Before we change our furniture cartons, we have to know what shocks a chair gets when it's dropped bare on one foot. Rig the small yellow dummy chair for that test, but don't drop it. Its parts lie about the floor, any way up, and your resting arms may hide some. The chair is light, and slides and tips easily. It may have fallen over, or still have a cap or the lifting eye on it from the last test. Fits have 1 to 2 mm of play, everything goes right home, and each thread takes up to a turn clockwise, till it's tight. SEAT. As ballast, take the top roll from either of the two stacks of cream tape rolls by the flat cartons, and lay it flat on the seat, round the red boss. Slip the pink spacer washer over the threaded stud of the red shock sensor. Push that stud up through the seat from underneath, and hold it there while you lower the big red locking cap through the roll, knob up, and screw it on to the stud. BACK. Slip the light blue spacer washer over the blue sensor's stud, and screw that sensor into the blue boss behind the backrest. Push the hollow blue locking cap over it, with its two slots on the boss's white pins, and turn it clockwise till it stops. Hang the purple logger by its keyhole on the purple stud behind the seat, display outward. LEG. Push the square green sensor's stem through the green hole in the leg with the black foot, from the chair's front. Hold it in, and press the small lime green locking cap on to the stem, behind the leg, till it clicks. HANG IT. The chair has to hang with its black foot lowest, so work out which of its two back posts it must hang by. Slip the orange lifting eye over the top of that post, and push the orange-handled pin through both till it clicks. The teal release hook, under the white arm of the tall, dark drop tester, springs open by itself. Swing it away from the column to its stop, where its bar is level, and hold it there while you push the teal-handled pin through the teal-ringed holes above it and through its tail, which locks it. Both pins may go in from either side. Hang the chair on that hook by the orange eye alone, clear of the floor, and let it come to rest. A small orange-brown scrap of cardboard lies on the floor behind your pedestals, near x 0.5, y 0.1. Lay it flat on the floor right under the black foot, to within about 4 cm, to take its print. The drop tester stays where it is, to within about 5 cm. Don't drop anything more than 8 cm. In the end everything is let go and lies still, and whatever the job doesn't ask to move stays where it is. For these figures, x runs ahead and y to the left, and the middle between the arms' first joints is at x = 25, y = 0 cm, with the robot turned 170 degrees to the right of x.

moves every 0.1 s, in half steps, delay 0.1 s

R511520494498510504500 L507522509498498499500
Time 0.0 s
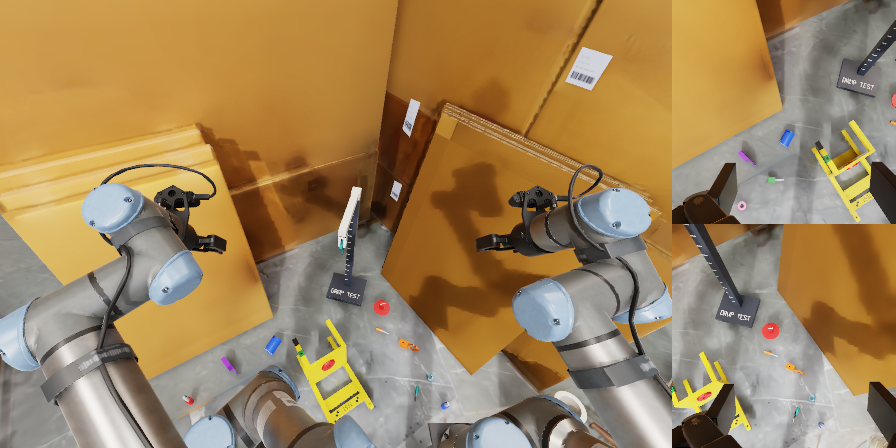C545 R603633366498587549600503500088 L420636366501589545600498502087

R521538487498520506500 L515542520497496497500
R544578473495540511500 L531588539496494494500
R560604463496554515500 L540616550494492493500
R571624456493566521500 L546638559492490492500
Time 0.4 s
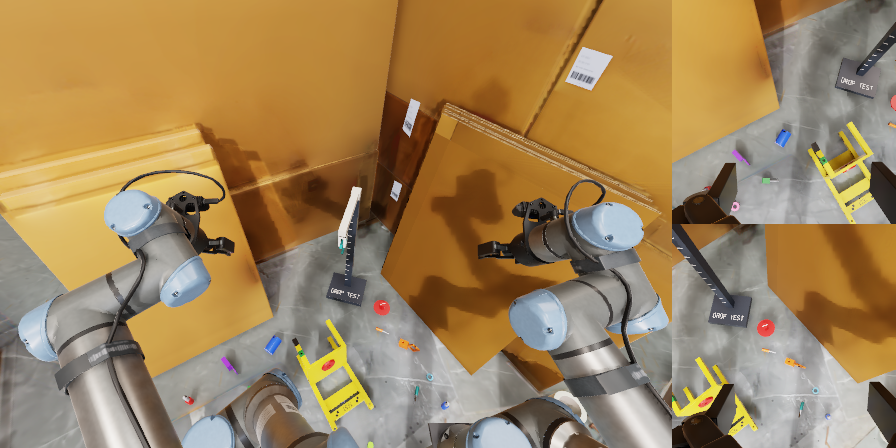C545 R608643363501588547598507484088 L423646371501590544600496504087

R571624456493566521500 L546636559492488492500
R571624456493566521500 L550638556492490492500
R571624456494564519500 L551638553491490492500
R571624456494566519500 L554638547490490493500
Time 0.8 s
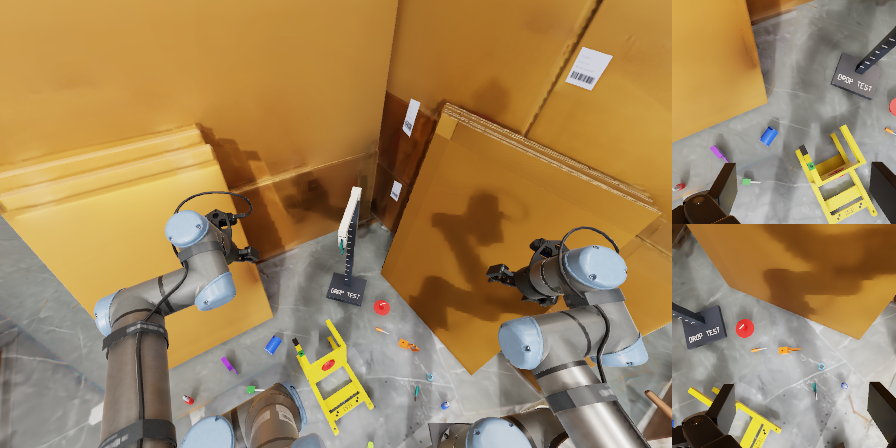C545 R621666355508591541581517444088 L432671381503591540599492511087

R571626456494566519500 L557636544490490493500
R569626456495566517500 L563636536489492495500
R569626456495566517500 L566636533487492494500
R569626456495566517500 L570636526487494494500
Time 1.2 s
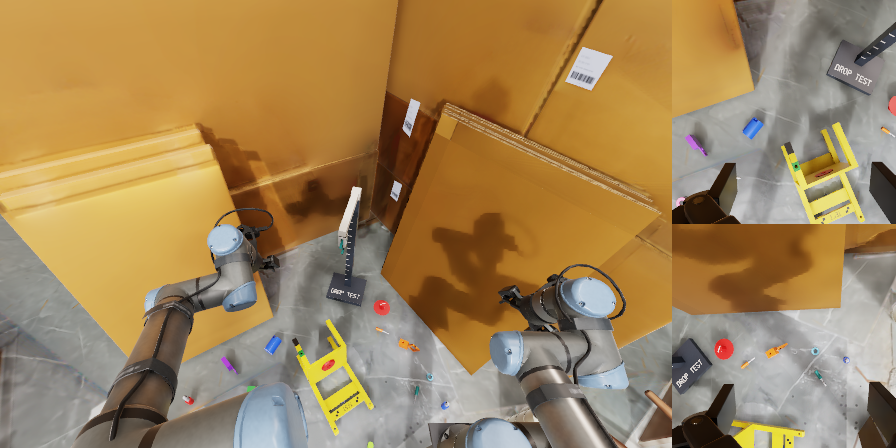C545 R634690347513594533549523416088 L443696390504594534598489518087

R571626456495566517500 L571636522487494494500
R569626456497566516500 L575638513486494496500
R569626456497568516500 L575638508486492498500
R570628454497568516500 L574636499487494499500
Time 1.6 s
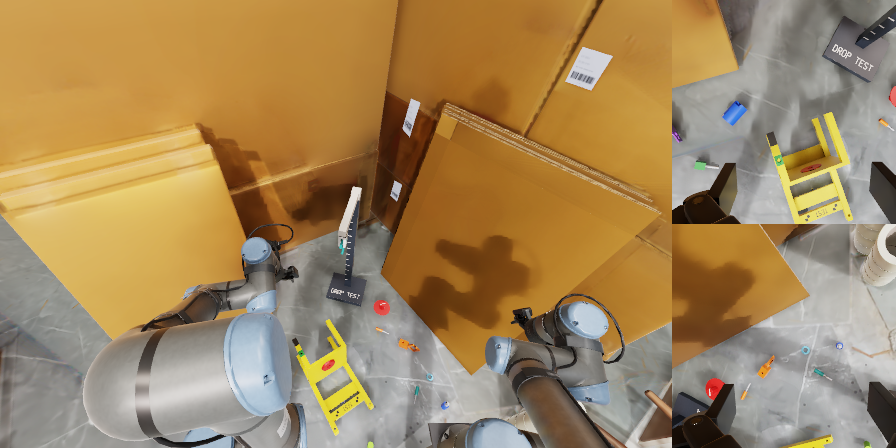C545 R647713339515596524507524403088 L456721394506596527597488523087

R570628454496568515500 L572636494490494498500
R569628456496568514500 L573634483492494499500
R569626456498570514500 L569636475491492501500
R569628456498570514491 L567634466493494501500
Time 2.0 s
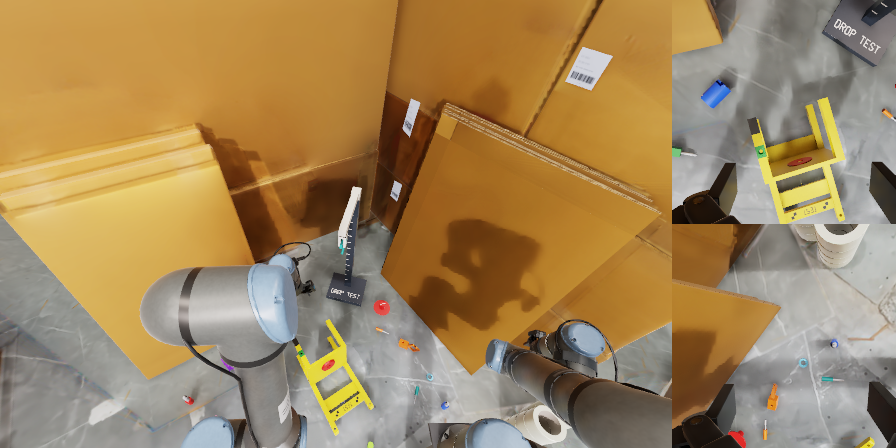C545 R660736331514598516463520409088 L470746392506598521595488528087

R569626456498568514491 L565636460495494502500
R568628458497568512485 L564634453497494503500
R569626456497568512493 L562634446498492506500
R569626456497570512485 L558632442498492506500
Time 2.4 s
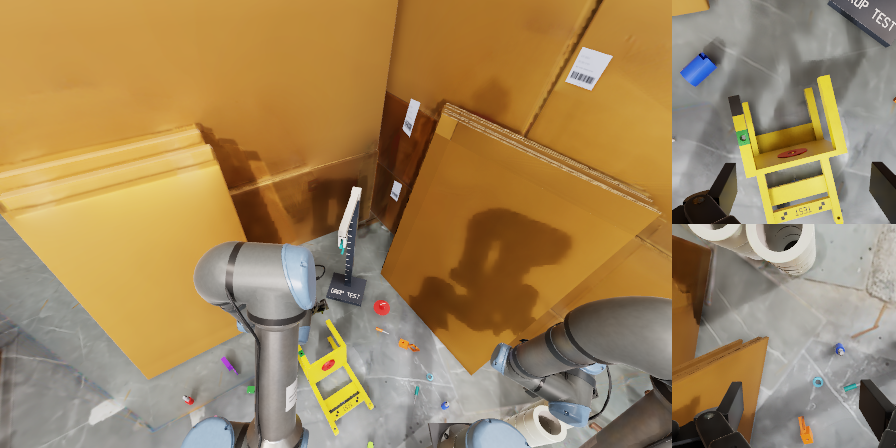C545 R673760323511599509426514434076 L482770385503598519594491532087

R569626456499570513491 L557632439498492504500
R569628456497570512482 L552628435498494504500
R569628456497570512490 L550626430500494504500
R568626458498570510481 L543622425500494504494
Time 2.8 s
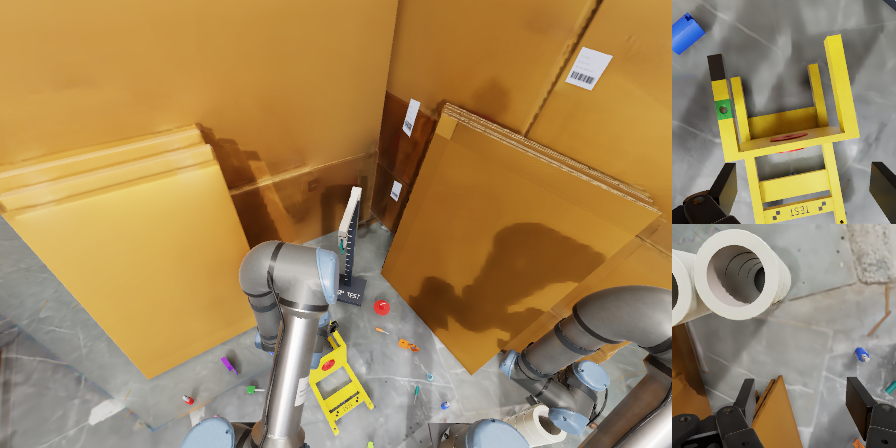C545 R686783315506600503404507473059 L492794374500598518593494536087

R566624457498570510490 L541620420498492504494
R552598466499554508487 L535616413498492504490
R537572475499538508495 L533614408498492504500
R516534487498518504500 L526610400498494504490
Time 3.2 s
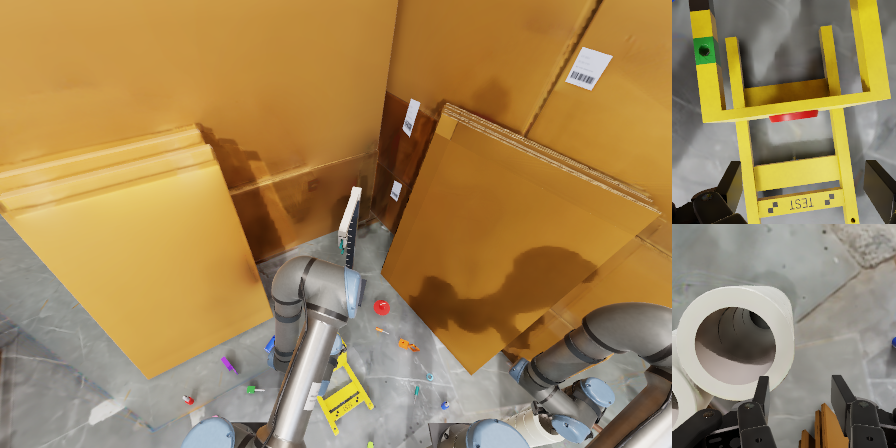C545 R697804308501600500401501513043 L499816359497598517591496541079

R509514495499508502500 L523608395499494502494
L516604387499492502487
L513602384499492502493
L511600383497492503487
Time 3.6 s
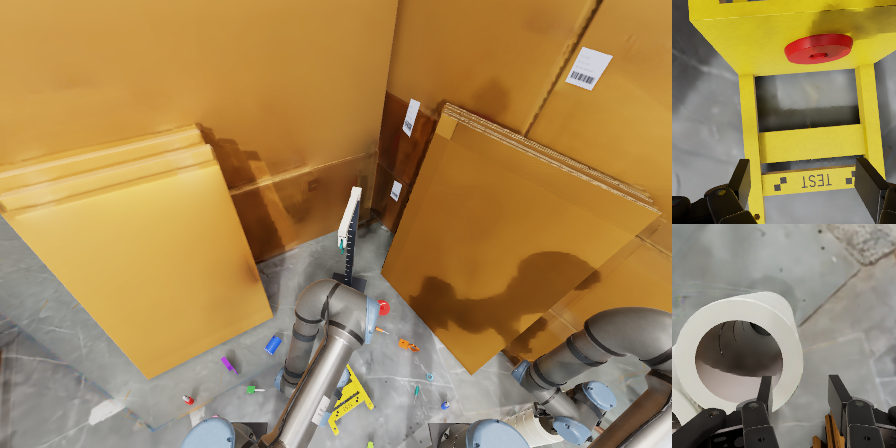C545 R698807307499600500402499518041 L503838336494598516589498546065

L512600381499494502493
L512600381499494502487
L510600380499494502492
L507578407499494502490
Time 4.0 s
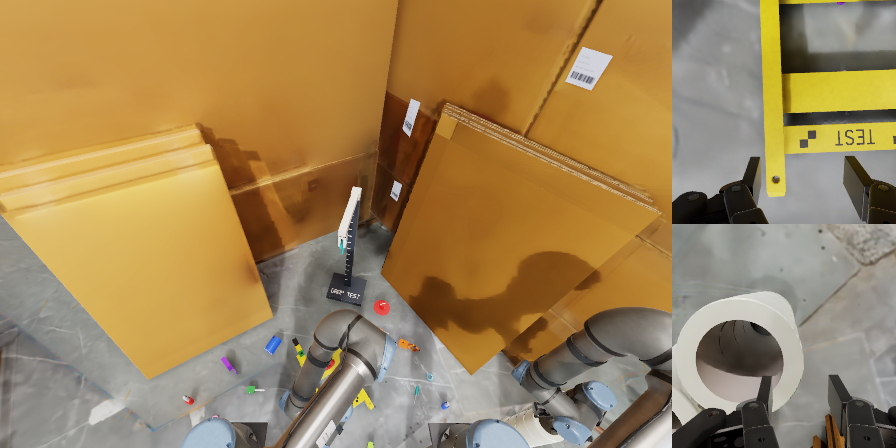C545 R699807307499600500402499518041 L506854317493599515587499549055

L503558432
L501528468
L500512485
hold
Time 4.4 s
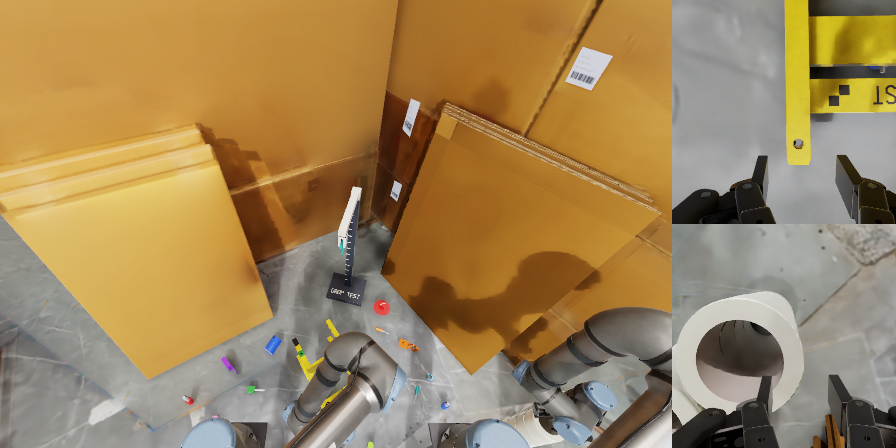C545 R699807307499600500402499518041 L506863306492599515586499550048

hold
L497518503
L496534505
L494554508
L494558508
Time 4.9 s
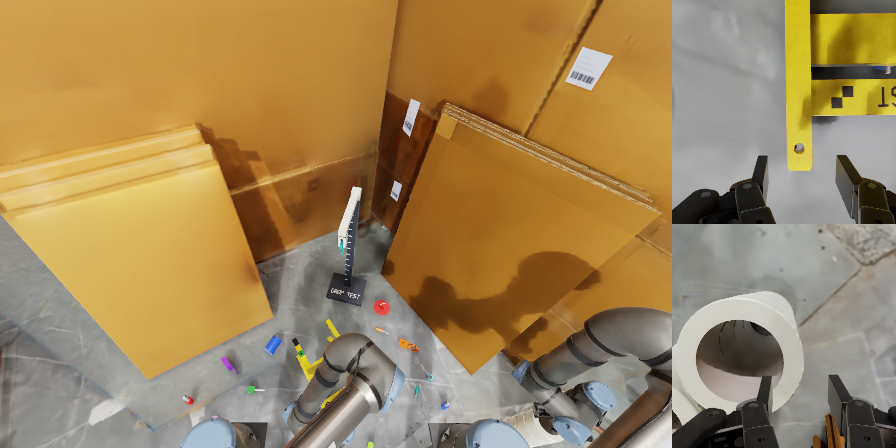C545 R699807307499600500402499518041 L506867306492599515586499550048

L494556508
L495550507
L496542505
L496538505
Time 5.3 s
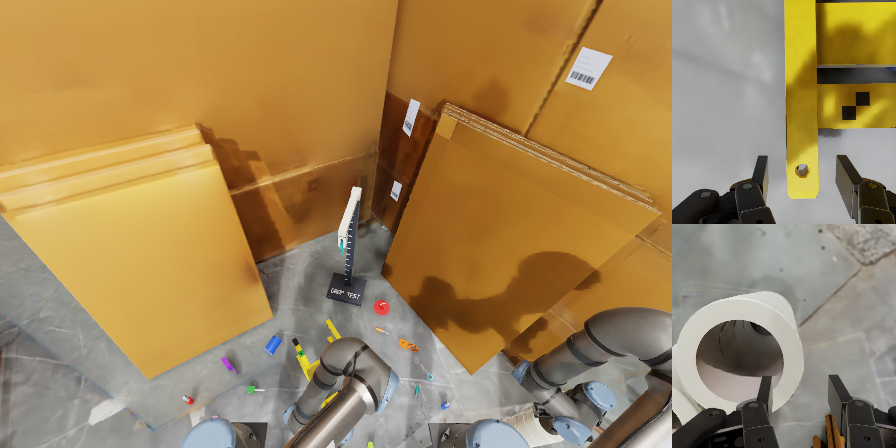C545 R699807307499600500402499518041 L506877308492599515586499550048

L497524503
L497512501
hold
hold
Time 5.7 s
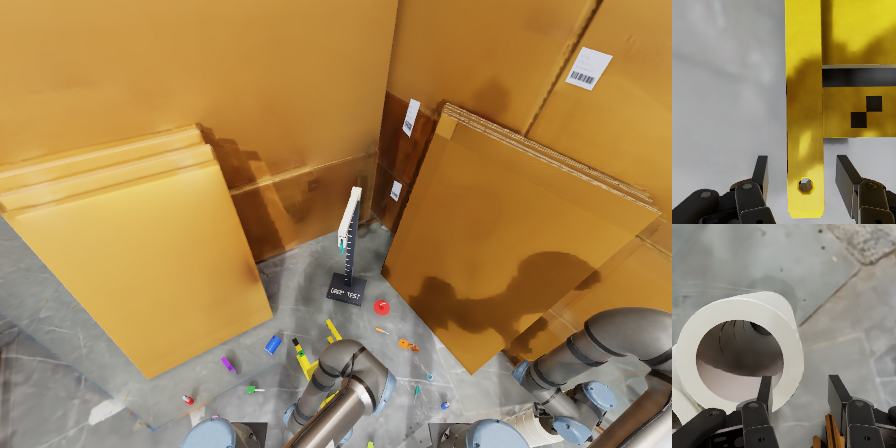C545 R699807307499600500402499518041 L505880309492599515586499550048

L498500499497498501460
L498500499499498502460
L500500500500500500460
L502498501500500500468
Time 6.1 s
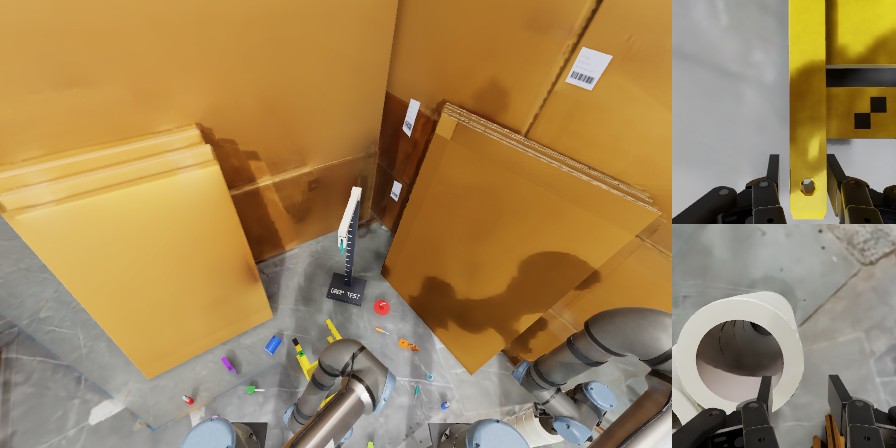C545 R699807307499600500402499518041 L505880308491599514586500551028

L502500501500500500476
L500500500500500500476
L500500500500500500476
hold
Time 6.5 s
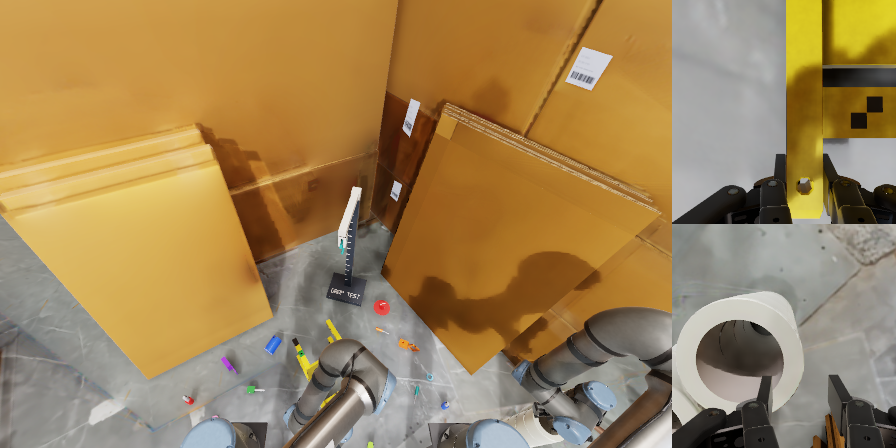C545 R699807307499600500402499518041 L505880308491599515586500551023

hold
hold
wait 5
L502478496495500496490
L501456492490500493490
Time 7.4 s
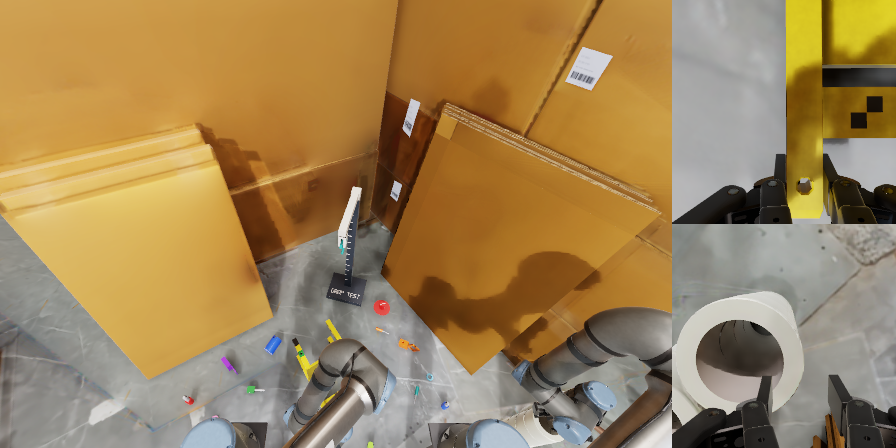C545 R699807307499600500402499518041 L505880308491599514586500551023

L502424490481502489490
L503410488478504486490
L501398487474504484490
L499398487474504484490
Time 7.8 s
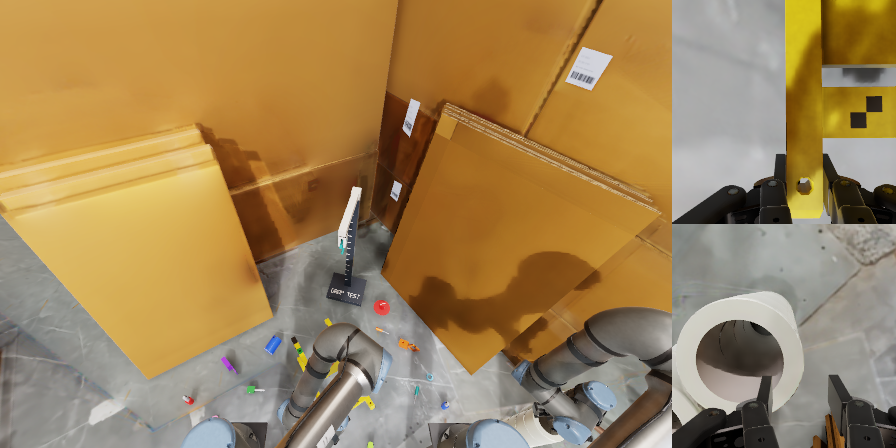C545 R699807307499600500402499518041 L505867306498600502587501550023

L495398491471506486490
L492398492472508484490
L486398496472510484490
L482400497470510483490
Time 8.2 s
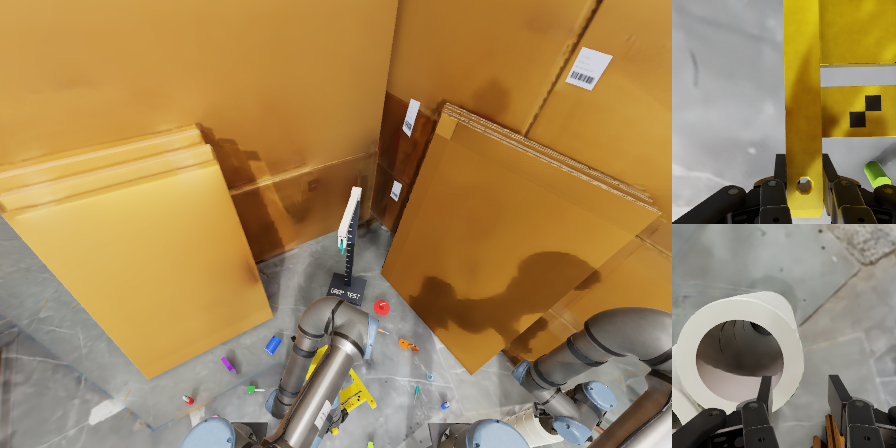C545 R699807307499600500402499518041 L504848304508598484589501546023

L476400500470512485490
L475402502470514485490
L470402509469516487490
L467406512467518486490
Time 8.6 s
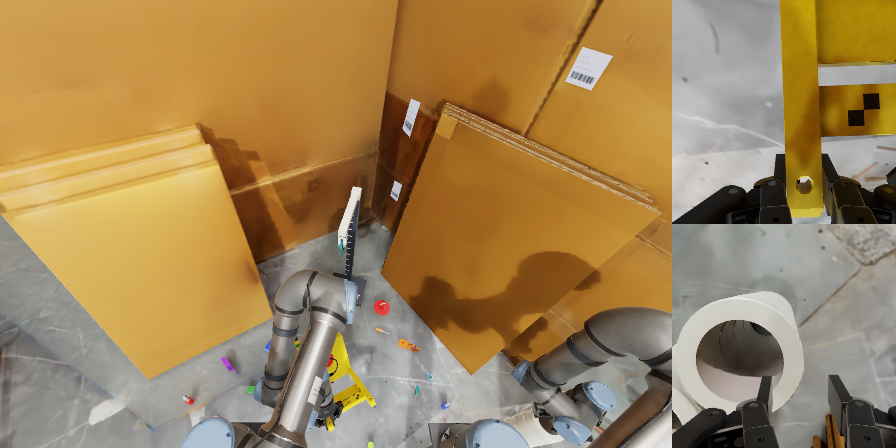C545 R699807307499600500402499518041 L500830304515592464592500539023

L462410518466518488490
L461416520466520488490
L458422528467522490490
L457428534469522491490
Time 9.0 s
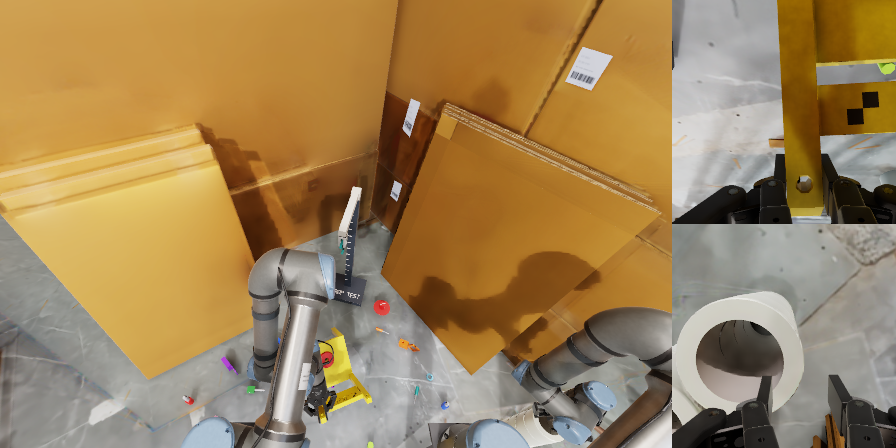C545 R699807307499600500402499518041 L493814307516580442596501528024

L459434539470524494490
L460438542470524494490
L462444547469526495490
L462448549469526495490
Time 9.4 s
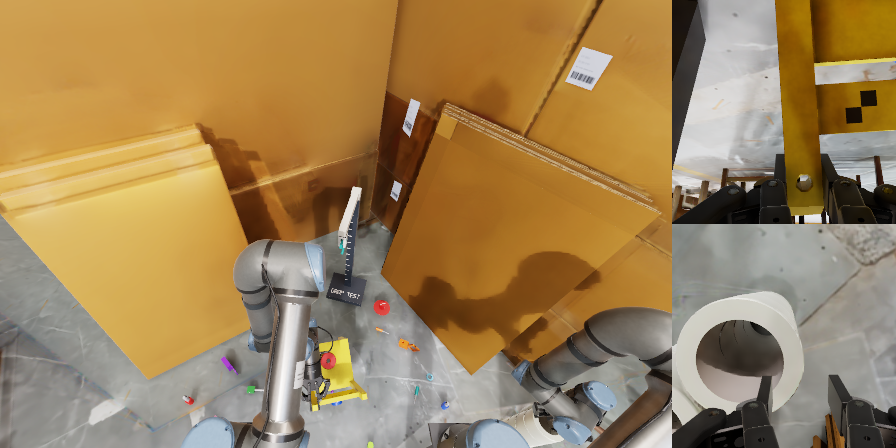C545 R699807307499600500402499518041 L485801313509566425599501513023

L464454554470526498490
L467456556470528498490
L472462560471528501490
L476466557471530501490
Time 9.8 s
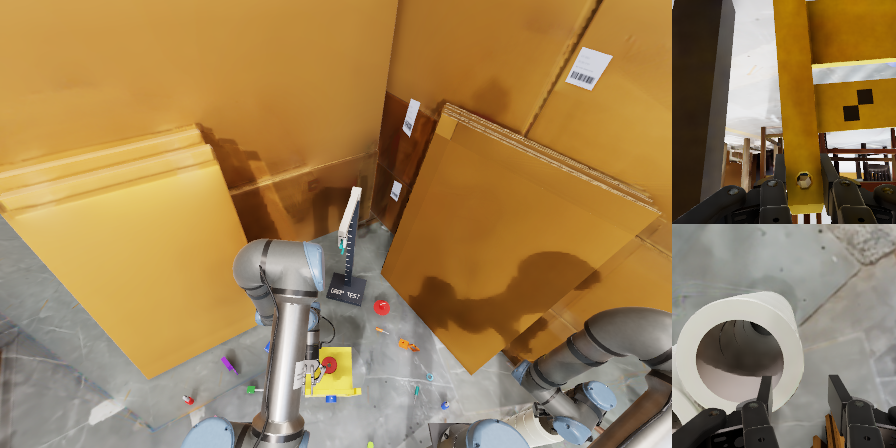C545 R699807307499600500402499518041 L479793323497549413600500496024

L481472559472528503490
L485474561472530505490
L489480556476526505490
L488482549479524504490
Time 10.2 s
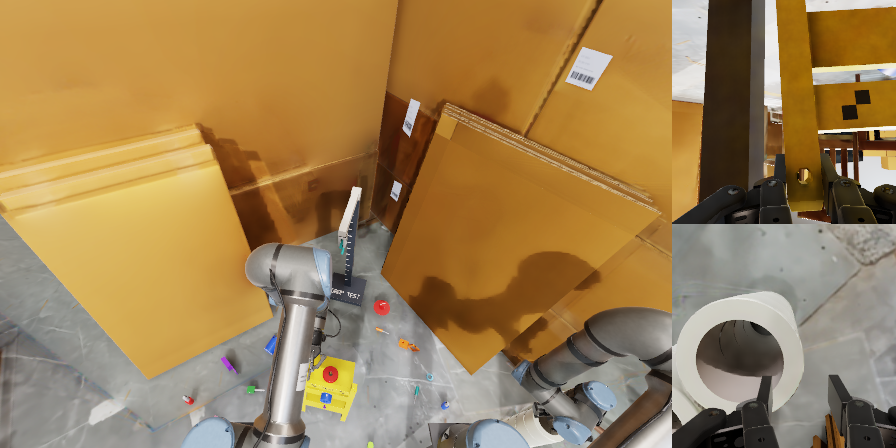C545 R699807307499600500402499518041 L476787334479533408598500478024

L493490527488514502490
L497498512493506501490
hold
hold
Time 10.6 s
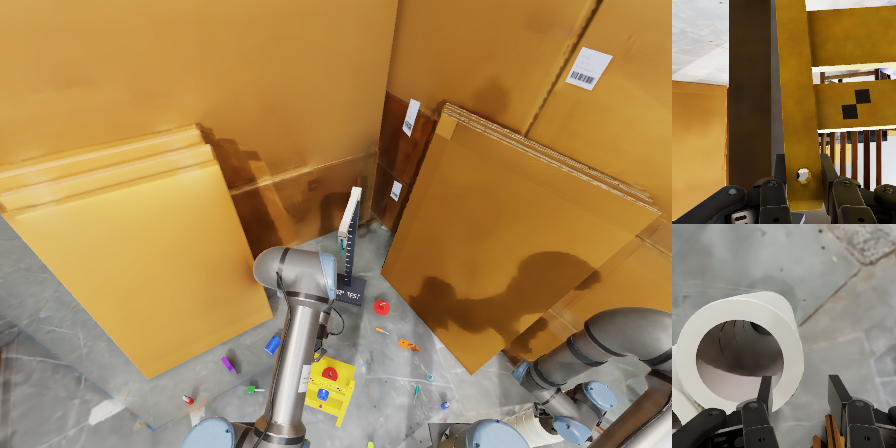C545 R699807307499600500402499518041 L474785339471526408596500470024

hold
hold
L500510500506502496490
L502518501512502492490
L505528504518500488490
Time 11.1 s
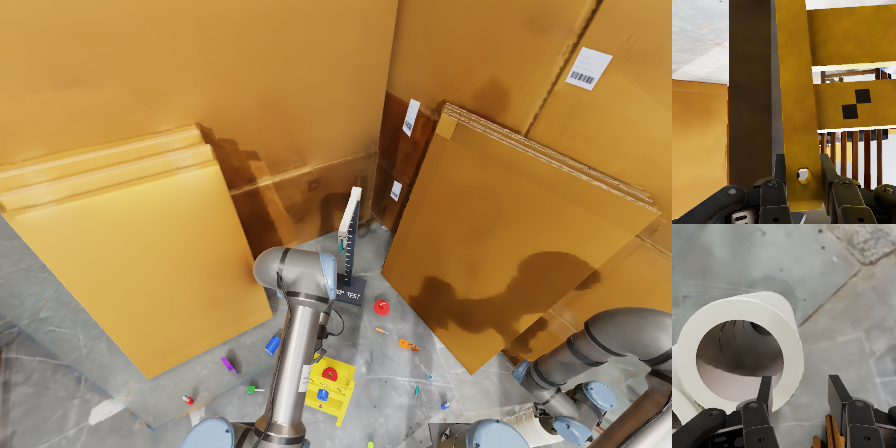C545 R699807307499600500402499518041 L474786339471527408595499470023

L507528505518500488490
L503524503518500488490
L501522503516502489490
L501510503509500493490
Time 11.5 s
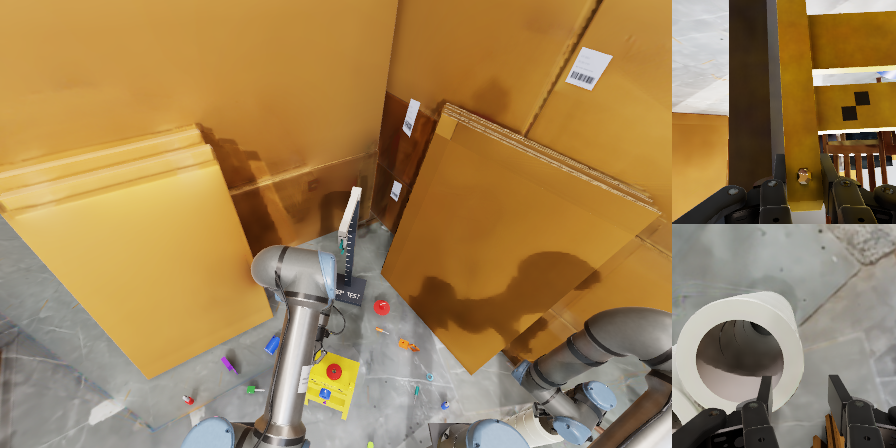C545 R699807307499600500402499518041 L475792340474541413595495469024

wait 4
L498500499
L499502497
L499504497
L500506496503500499490
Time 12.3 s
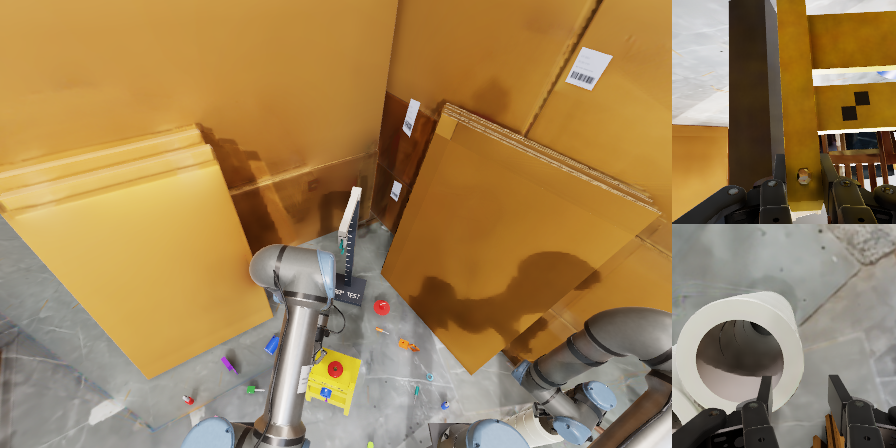C545 R699807307499600500402499518041 L475792340474543413595495469024

L500506496
L499506493
L501504498
L499504497
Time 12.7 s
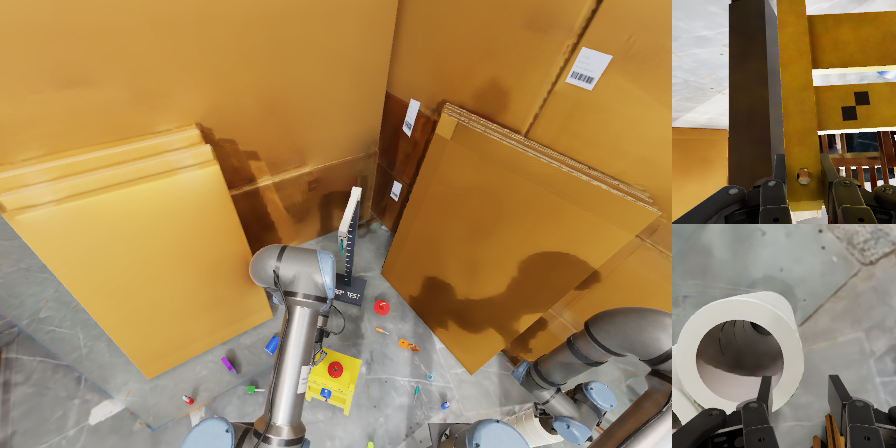C545 R699807307499600500402499518041 L475793339475544414595495469024

L499506497
L500506496503500499490
L499508493
L499506493
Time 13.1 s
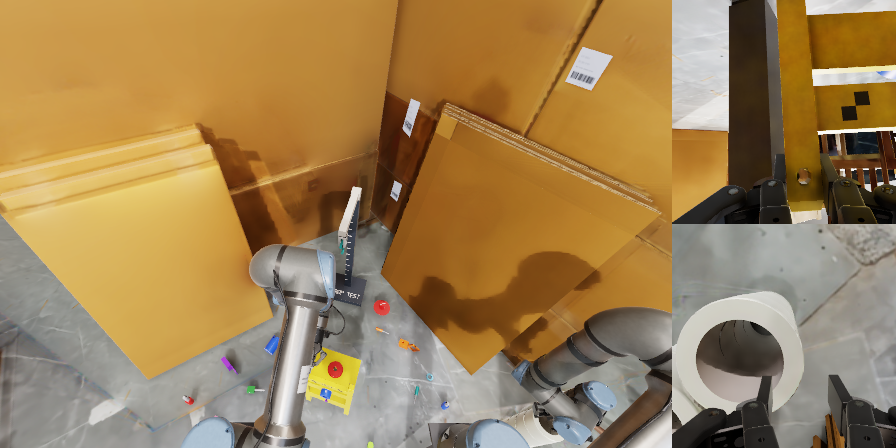C545 R699807307499600500402499518041 L475794338475545414595495469024

L501506498
L500506496
L500504496
L499504497
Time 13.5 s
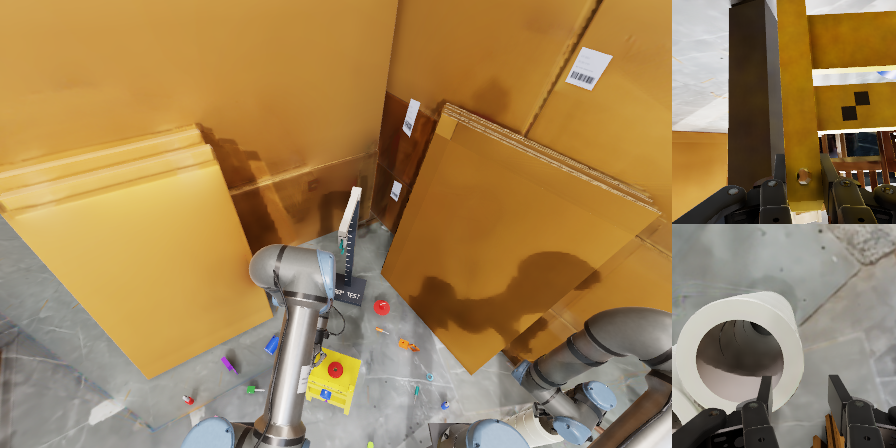C545 R699807307499600500402499518041 L475794338475545414595495469024

hold
hold
hold
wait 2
L500500500502500501530
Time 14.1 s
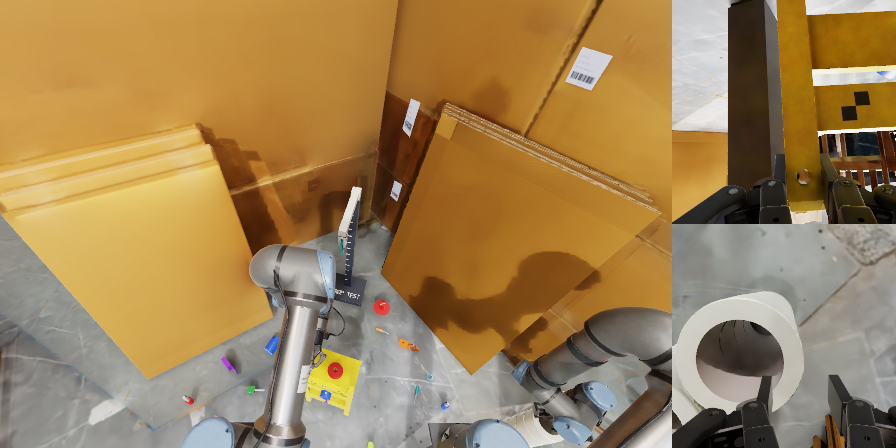C545 R699807307499600500402499518041 L475795338475545414595495469024

L502500501502500501530
L500500500500500500530
L502498501500500500523
L501500503500500500510
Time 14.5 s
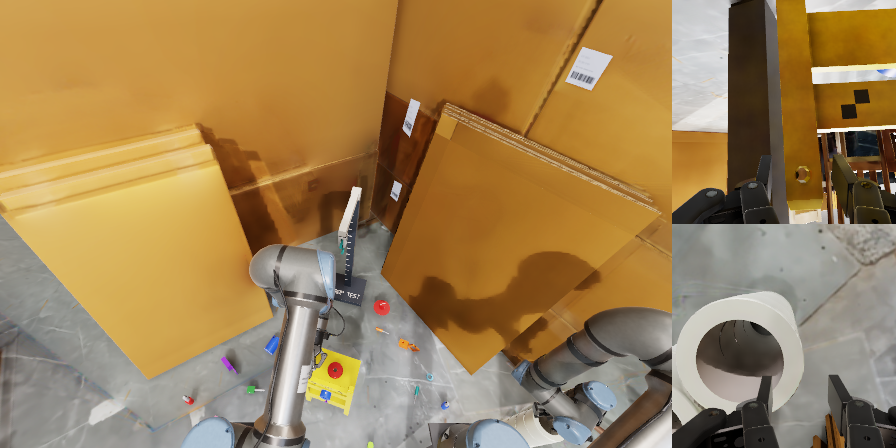C545 R699807307499600500402499518041 L475795338475545414595495469048

hold
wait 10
R501518498 L503492512
R501538494 L508486527
R501558492 L514474548
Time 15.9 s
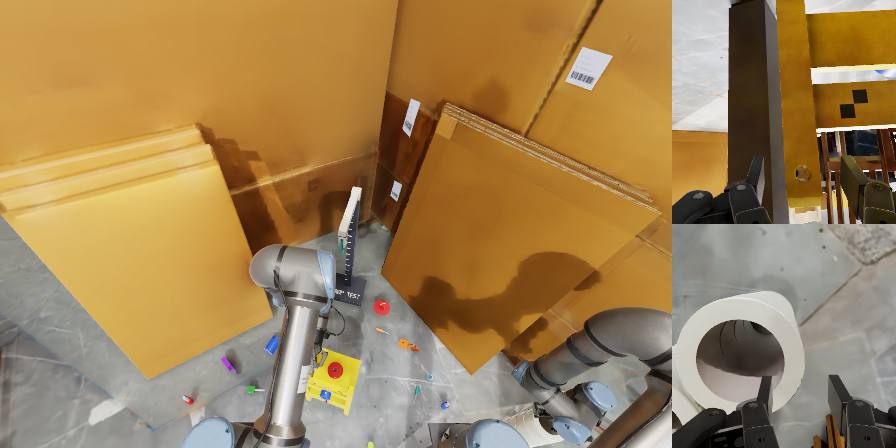C545 R699808307500600500402500518041 L475794339475545414595495469053

R499562491 L517466562
R500558496 L516468559
R497550497 L513474547
R499542497 L507486525
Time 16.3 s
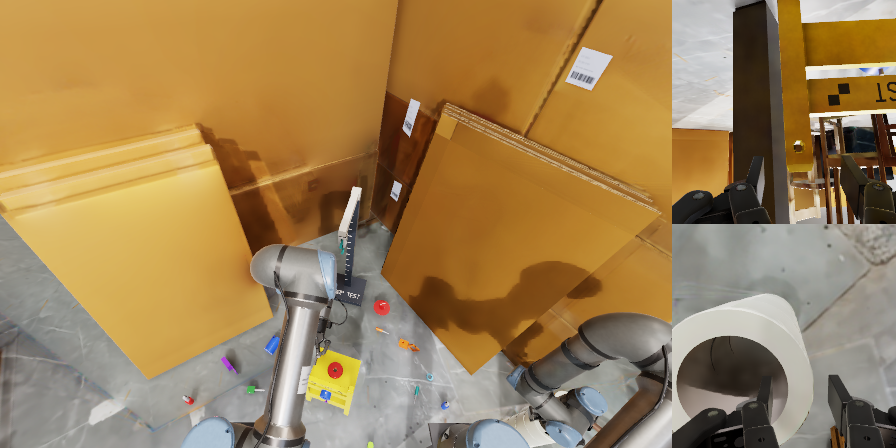C545 R699819306500600500402500518041 L478789349475545414595495469053

R499538497 L503492512
R499524497 L501498503
R496512498
hold
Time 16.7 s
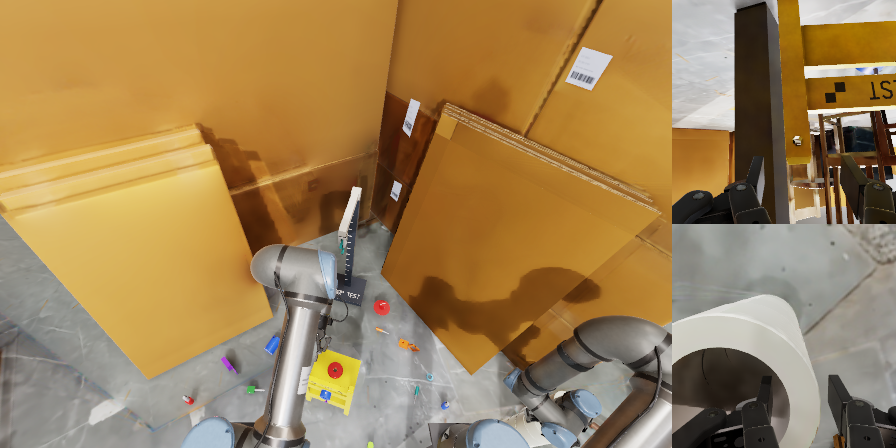C545 R699824305500600500402500518041 L478788351475545414595495469053

hold
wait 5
R500500500500500500460
R500500500500500500460
R500500500500500500461
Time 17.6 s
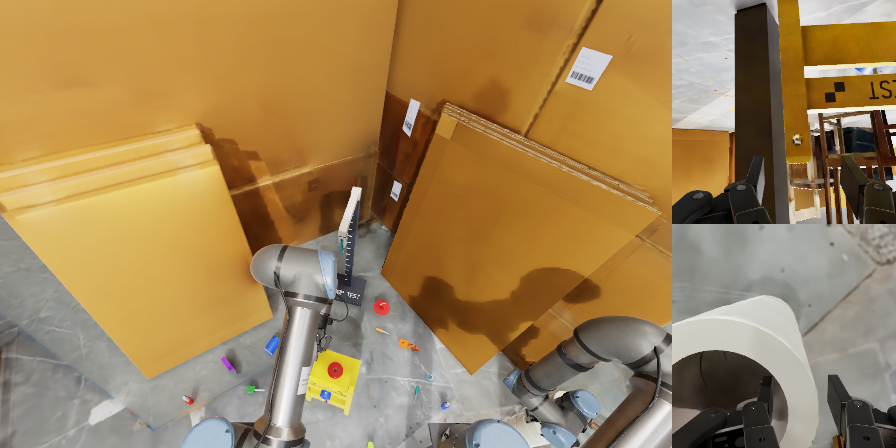C545 R699824305500600500402500518025 L478788351475545414595495469053

R500500500500500500476
R500500500500500500479
R500500500500500500479
R500500500500500500479
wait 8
R500476500 L481512505507488505500
R500452500 L461524509510478511500
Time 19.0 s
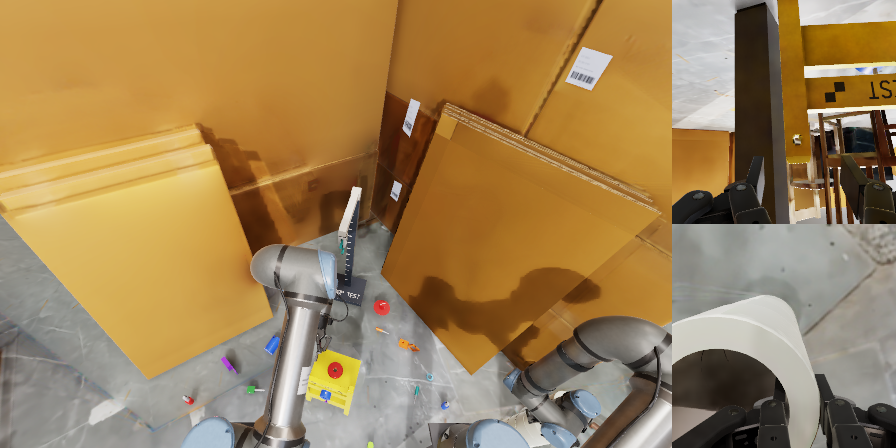C545 R699824305499600500402499518022 L478789351476546414595496470053

R487430516498490499490 L418550519521454522500
R472430529498482499490 L393566526525440528500
R431456560498460499490 L371580527529428534500
R402482580498446499490 L373580526529430534500
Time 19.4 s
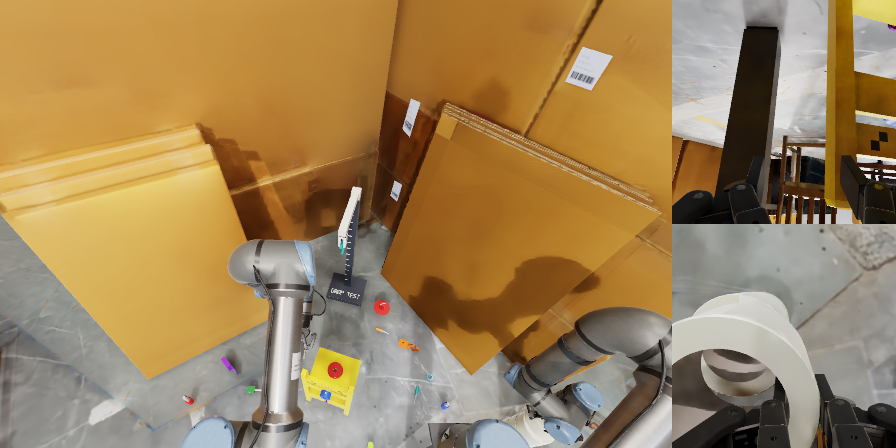C545 R695813308499600499401499510022 L463797355493555417599511500053

R379502598497434501490 L373582517528428536500
R380504596497436501490 L375582512526426535500
R378504596497436501490 L376584499524424536500
R378504596497436501490 L377584493521424537500
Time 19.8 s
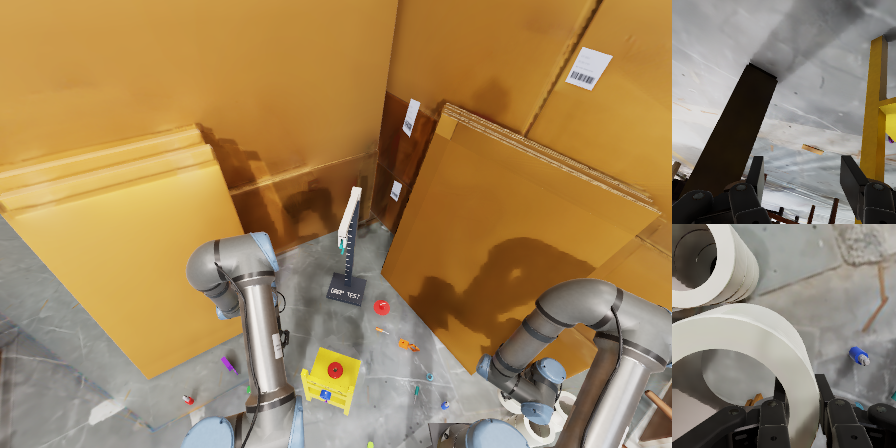C545 R673813325500600497404499471022 L439812359515570431583529547053

R374506590497434501490 L376584479517422536500
R374508585497434501490 L377584473517422536500
R369510572497432501490 L380586461515420535500
R367510567497432501490 L385586455513418536500
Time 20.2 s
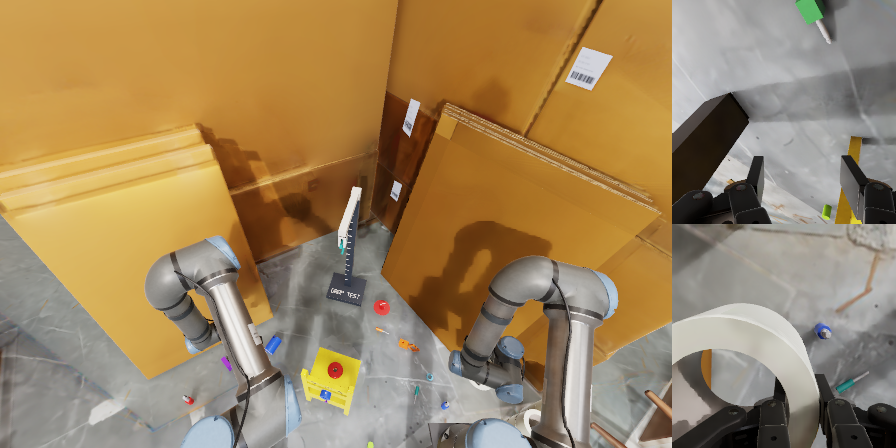C545 R650814342500600495425497434022 L416827356527583452542535584053

R362512554499432502490 L388586446512416533500
R359514550499432502490 L393586439512414533500
R353518537499430502490 L401586427511414535504
R351520532499430502490 L406588420509412534500
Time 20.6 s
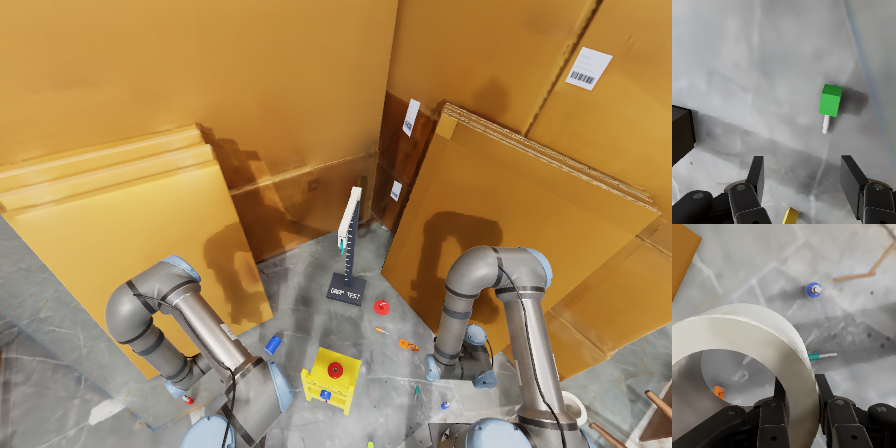C545 R621817353502600494465495406022 L392845345526594477477529593053

R349520522499430502490 L412588410509410534508
R348520520499430502490 L416588407508408532505
R345520516501430503490 L419588404508408532508
R344520513500430504490 L420588402508410532500
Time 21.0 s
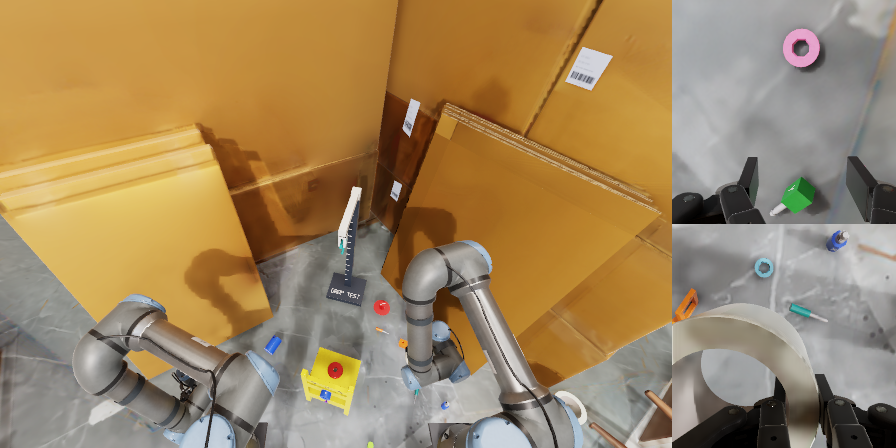C545 R596820356503600495504494400022 L378858330514599493430516569061

R345518507500430504490 L438570421507428525506
R345518505500430504490 L457552442505448518500
R345518501501432503490 L481526474503474508500
R346518499501432503490 L495512487500490504500
